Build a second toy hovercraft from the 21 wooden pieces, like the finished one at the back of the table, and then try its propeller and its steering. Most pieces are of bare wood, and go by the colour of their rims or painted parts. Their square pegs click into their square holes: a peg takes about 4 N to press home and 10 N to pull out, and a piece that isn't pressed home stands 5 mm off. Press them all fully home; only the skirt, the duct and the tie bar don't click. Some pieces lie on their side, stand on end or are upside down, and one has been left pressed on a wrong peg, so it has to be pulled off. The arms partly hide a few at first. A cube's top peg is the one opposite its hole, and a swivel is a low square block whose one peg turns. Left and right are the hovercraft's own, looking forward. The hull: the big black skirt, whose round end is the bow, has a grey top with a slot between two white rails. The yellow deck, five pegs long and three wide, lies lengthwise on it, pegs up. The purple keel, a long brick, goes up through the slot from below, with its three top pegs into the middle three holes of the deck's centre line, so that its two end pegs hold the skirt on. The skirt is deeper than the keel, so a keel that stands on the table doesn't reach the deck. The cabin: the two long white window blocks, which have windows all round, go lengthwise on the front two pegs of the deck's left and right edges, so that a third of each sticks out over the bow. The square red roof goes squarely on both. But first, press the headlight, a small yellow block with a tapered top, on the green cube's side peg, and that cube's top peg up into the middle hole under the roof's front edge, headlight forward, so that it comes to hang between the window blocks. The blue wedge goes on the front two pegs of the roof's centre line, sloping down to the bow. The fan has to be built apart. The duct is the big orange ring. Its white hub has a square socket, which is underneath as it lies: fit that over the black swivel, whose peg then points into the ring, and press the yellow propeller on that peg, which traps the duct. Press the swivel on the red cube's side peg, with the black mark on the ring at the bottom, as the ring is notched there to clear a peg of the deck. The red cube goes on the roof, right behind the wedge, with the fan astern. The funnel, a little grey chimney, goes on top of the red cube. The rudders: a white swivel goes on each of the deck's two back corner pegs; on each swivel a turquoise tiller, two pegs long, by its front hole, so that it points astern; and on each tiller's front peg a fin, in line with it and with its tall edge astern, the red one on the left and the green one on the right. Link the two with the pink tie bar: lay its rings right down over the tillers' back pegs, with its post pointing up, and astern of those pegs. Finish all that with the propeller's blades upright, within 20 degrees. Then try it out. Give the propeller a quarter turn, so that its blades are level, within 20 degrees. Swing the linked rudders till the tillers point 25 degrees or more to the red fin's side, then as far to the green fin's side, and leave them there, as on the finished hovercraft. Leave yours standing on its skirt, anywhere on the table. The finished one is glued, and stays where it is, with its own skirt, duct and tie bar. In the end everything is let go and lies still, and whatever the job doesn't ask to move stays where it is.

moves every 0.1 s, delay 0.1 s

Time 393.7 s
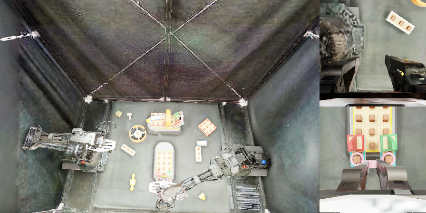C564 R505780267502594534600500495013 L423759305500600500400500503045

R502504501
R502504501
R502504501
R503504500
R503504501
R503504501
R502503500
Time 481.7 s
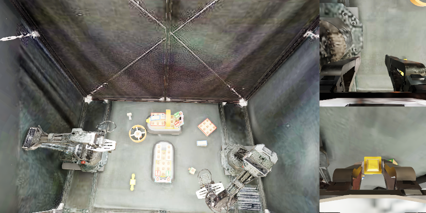C564 R569790269505585553407523472030 L423759305501600500400501503045

R507504504482514494490
R506503503481514496490
R504502501481514497490
R501500499481514499490
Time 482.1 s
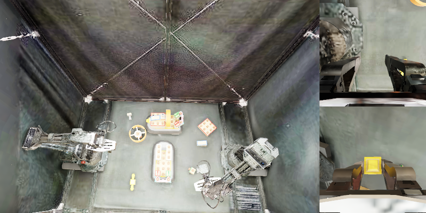C564 R571792271519593531405525484030 L423759305501600500400501503045

R499499498481515500490
R497498498481515502490
R494497498481515504490
R492495498482515505490
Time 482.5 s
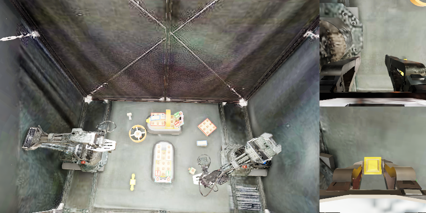C564 R571792271523597507403523496030 L423759305501600500400501503045

R490494499482516506490
R487493500483516507490
R485492501484516508490
R483491503485516510490
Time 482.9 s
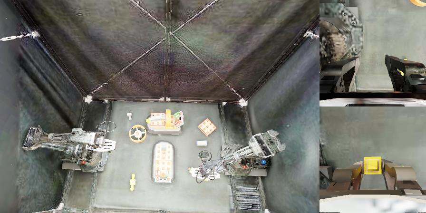C564 R568790271516597483402518511030 L423759305501600500400501503045

R482490505486517511490
R480489508487517511490
R478488509488517512490
R478488512489518513490
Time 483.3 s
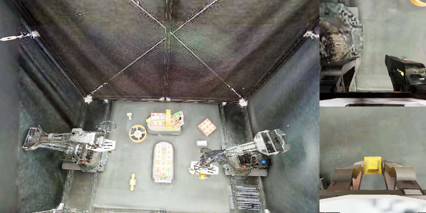C564 R562786274500594466405510529030 L423759305501600500400501503045

R478488515490518513490
R477492519491518514490
R477497520492518514490
R484499514495513509490
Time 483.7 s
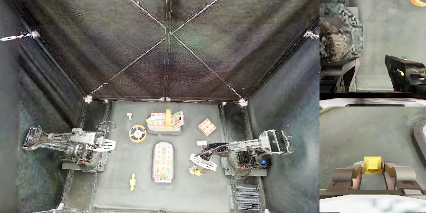C564 R554784280477588457412501548030 L423759305501600500400501503045

R491507507498507505490
R496514501
R497517500
R497515500
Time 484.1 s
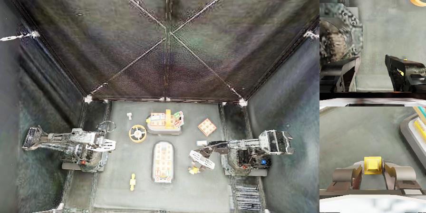C564 R553787281471586457415498553030 L423759305501600500400501503045

R498514500
R498512500
R498511500
R498510501
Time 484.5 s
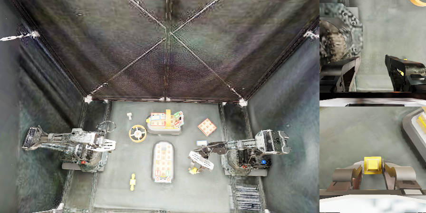C564 R552791281471586457415498553030 L423759305501600500400501503045

R498508501
R499505501
R498503502
R498502502
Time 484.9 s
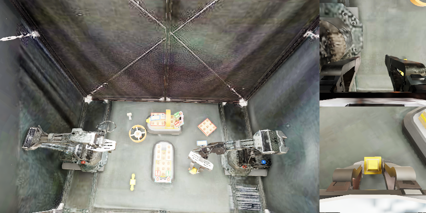C564 R552792281471586457415498553030 L423759305501600500400501503045

R498502503
R498501502
R498501502
R498501500
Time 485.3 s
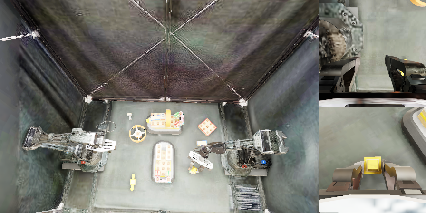C564 R552793282471586457415498553030 L423759305501600500400501503045

R498501500
R498501501
R498501501
hold
R498500500
hold
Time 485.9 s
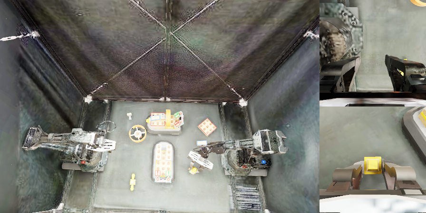C564 R552793282471586457415498553030 L423759305501600500400501503045

hold
R498499499
R498499500
R497499499
R497498499
R496498500
R497498500
R497498500
R498498499
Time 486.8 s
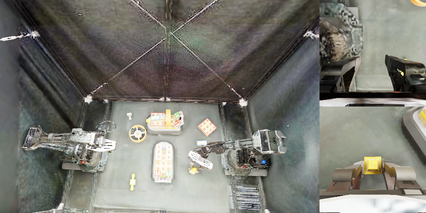C564 R552793282471586457415498553030 L423759305501600500400501503045

R498499499
hold
hold
hold
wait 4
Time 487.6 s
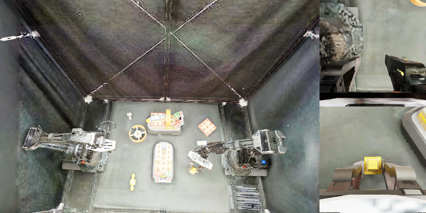C564 R552793282471586457415498553030 L423759305501600500400501503045

R501500499
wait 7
R502501499500501499490
R502503498
R503504499500500498490
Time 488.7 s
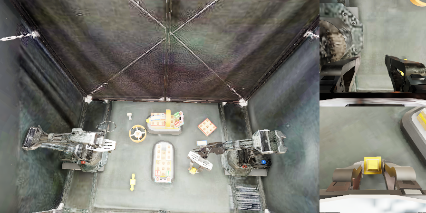C564 R551793281471586457416498554030 L423759305501600500400501503045

R504506499
R505507499499500497490
R505508500499500497490
R505506500
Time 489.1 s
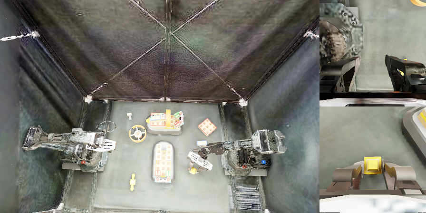C564 R552794281472586457416499554030 L423759305501600500400501503045

R504505500
R505505500
R504504500
R505504500
R505505500
R504504501
R504505501
R504504501
R503501501
R502498501501500500490
R501497501501500501490
R500497501
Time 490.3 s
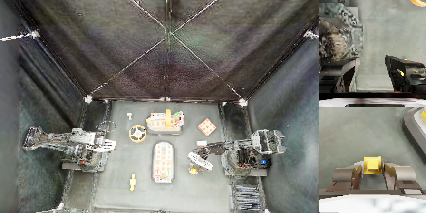C564 R552794281472586457416499554030 L423759305501600500400501503045

R500498500
R501499500
hold
hold
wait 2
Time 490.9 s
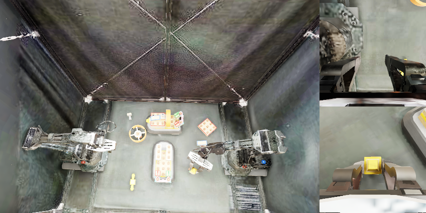C564 R552793281472586457416499554030 L423759305501600500400501503045

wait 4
R500500501
R500500503
R500500503500500501490
R499500504
R499500504
R499500504
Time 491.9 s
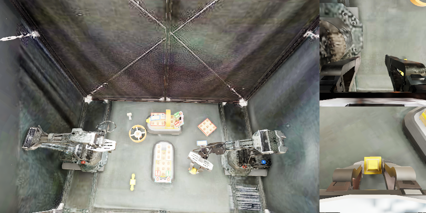C564 R552793281472586457415499553030 L423759305501600500400501503045

R498500503
R498500503
R498499502
hold
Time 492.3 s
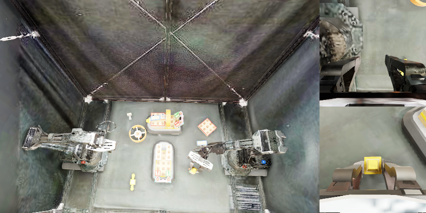C564 R552793282471586457415498553030 L423759305501600500400501503045

hold
hold
R499500501
R499500501
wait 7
R499499500
R499499499
R498499499
hold
hold
hold
hold
hold
R501501499
R501502499
R502503498500500498490
